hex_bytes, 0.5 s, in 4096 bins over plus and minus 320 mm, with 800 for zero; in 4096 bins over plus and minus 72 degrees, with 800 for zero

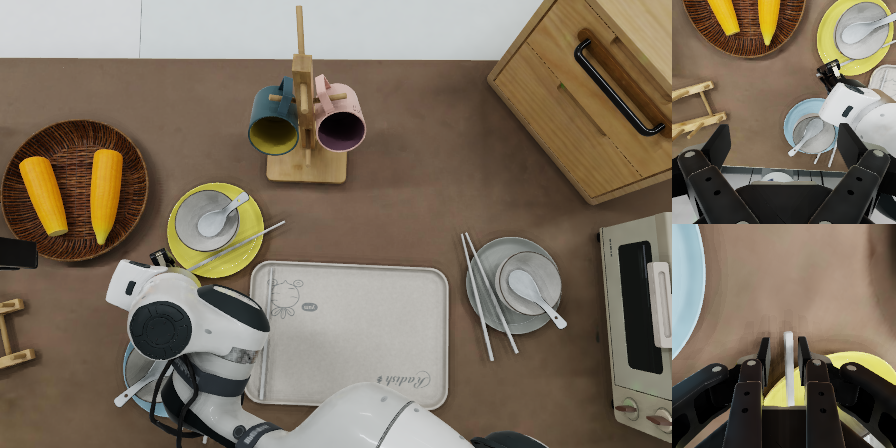R -277 877 31, -24 95 20, -41 -28 87, 26. L -379 537 36, 0 100 0, 100 0 6, 88. Camera 904, 2 99 15, 100 -2 0

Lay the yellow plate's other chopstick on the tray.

8048057ED802804806FFF800800800800800800000
